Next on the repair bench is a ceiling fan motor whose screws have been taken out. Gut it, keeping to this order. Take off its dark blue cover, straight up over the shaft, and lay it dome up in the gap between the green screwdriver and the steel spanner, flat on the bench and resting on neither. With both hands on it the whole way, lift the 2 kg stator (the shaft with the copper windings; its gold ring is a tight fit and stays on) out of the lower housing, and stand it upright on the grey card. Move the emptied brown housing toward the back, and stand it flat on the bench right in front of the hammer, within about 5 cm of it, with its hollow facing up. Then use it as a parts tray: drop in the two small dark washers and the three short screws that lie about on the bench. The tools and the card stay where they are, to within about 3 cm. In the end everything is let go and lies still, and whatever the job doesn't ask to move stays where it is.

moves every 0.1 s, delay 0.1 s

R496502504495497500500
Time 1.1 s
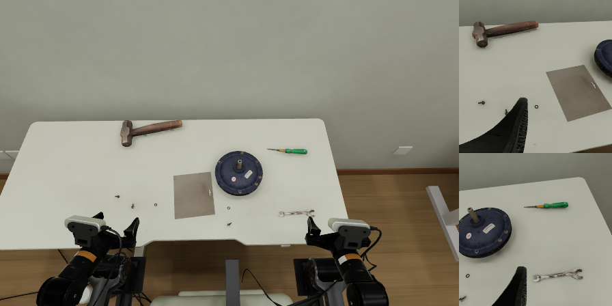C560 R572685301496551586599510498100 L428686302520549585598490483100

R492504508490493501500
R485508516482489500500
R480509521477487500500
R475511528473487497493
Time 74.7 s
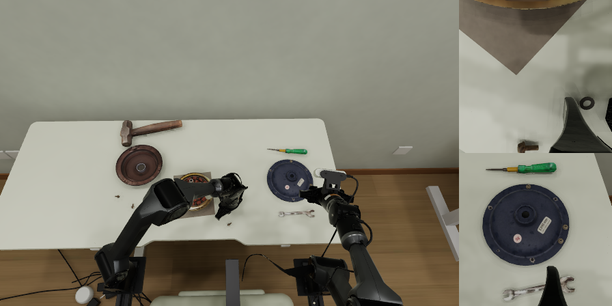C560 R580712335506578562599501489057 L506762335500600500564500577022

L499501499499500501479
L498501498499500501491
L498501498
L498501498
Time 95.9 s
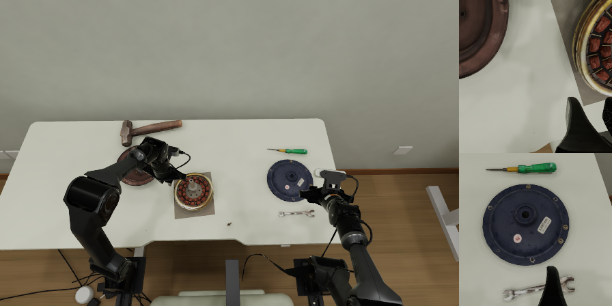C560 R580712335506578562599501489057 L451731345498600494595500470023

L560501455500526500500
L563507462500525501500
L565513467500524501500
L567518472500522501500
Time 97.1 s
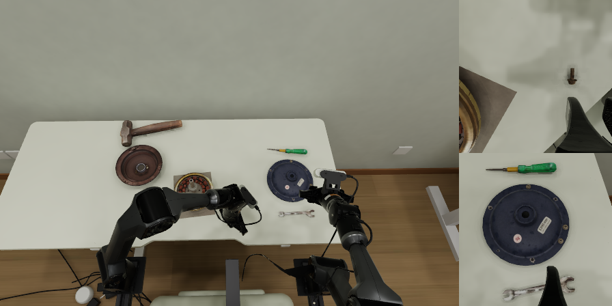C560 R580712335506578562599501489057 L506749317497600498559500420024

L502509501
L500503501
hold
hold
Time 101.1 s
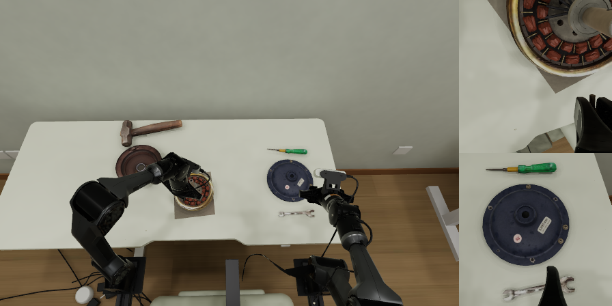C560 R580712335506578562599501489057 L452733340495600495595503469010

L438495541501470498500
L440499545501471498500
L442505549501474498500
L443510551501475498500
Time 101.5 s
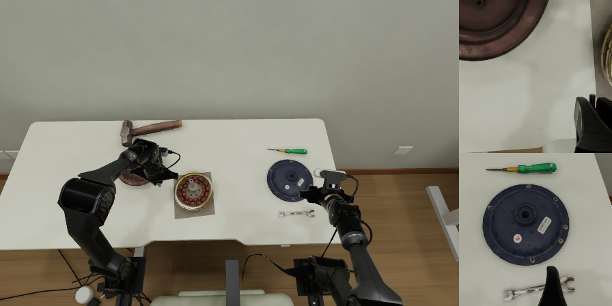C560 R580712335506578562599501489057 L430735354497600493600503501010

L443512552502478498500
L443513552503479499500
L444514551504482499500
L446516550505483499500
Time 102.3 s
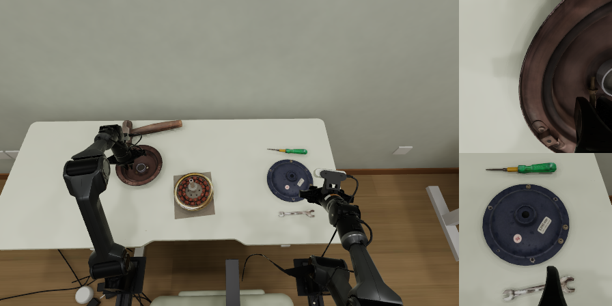C560 R580712335506578562599501489057 L401754374499600491595504532010

L501512516506499499500
L501502513506499499500
L502496511505499499500
L501494510505499499500
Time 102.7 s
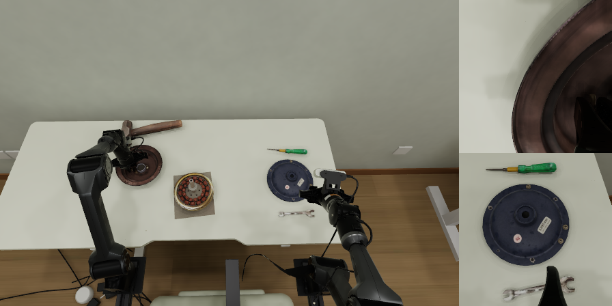C560 R580712335506578562599501489057 L402759375499600493595503532010

L501493510504499499500
L501493510504499499500
L501493510504499499500
L500494509503499500500
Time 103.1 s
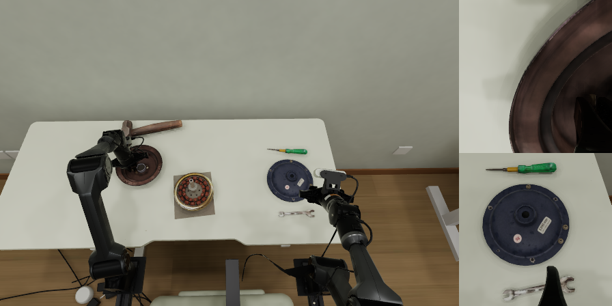C560 R580712335506578562599501489057 L402759376500600495595501532010

L500495506
L500496504
L500498502
hold
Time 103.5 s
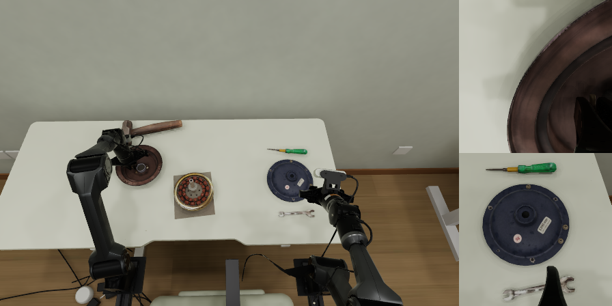C560 R580712335506578562599501489057 L402758378500600497595501533010

hold
hold
L500499499500500500517
L500500499500500500517
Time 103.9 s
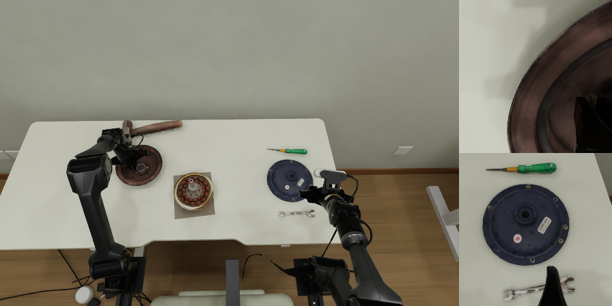C560 R580712335506578562599501489057 L402758378500600497595501533016

L500500499500500500509
L501501499
L501501499
L501501499
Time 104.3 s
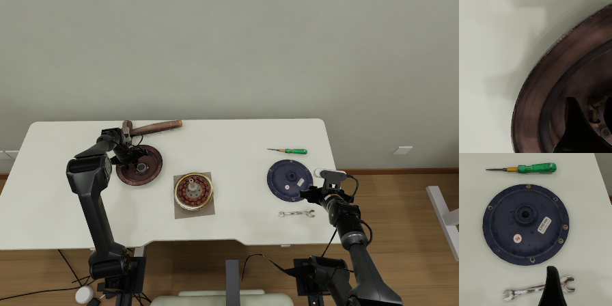C560 R580712335506578562599501489057 L401757378500600497594501533025

L500492499
L500482499
L501466497
L501453496
L502443489506500501500
L504438483513500502500
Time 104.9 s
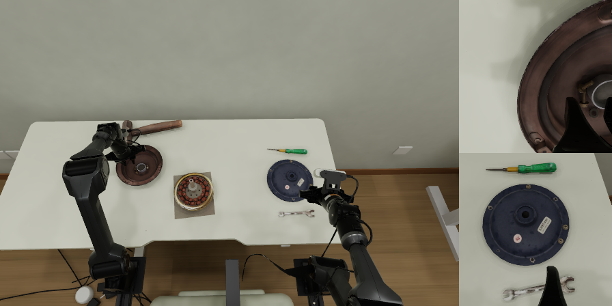C560 R580712335506578562599501489057 L402741377499600502594500533025

L505444477517500503500
L505452477520500504500
L504465482518500503500
L503474486515500503500
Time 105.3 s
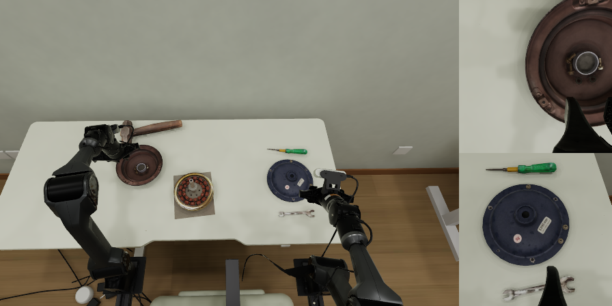C560 R580712335506578562599501489057 L403725369496597522594497533025

L502486493508500502500
L501494497504500501500
L501499500
hold
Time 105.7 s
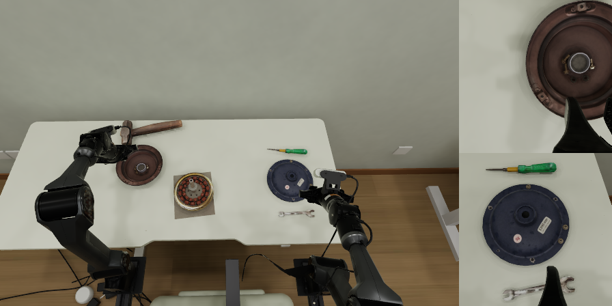C560 R580712335506578562599501489057 L403722368495596527594496533025

hold
hold
hold
hold
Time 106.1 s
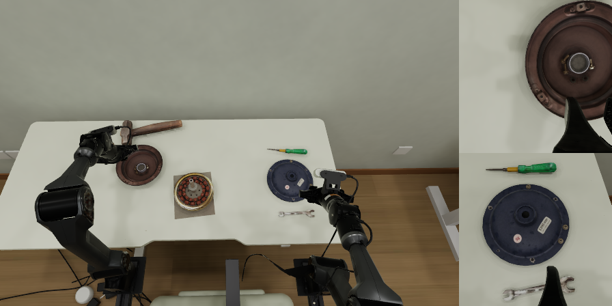C560 R580712335506578562599501489057 L403722368495596528594495533025

hold
hold
hold
hold
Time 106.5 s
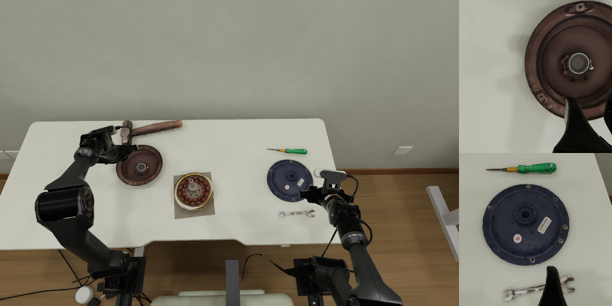C560 R580712335506578562599501489057 L403722368495596528594495533025

hold
hold
hold
hold
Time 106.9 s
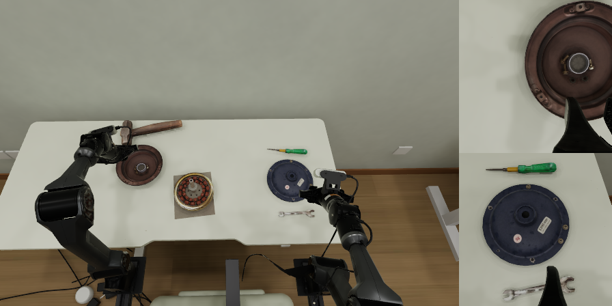C560 R580712335506578562599501489057 L403722368495596528594495533025

hold
hold
hold
hold
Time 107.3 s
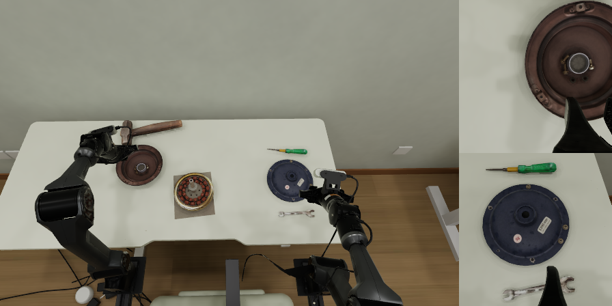C560 R580712335506578562599501489057 L403722368495596528594495533025

done
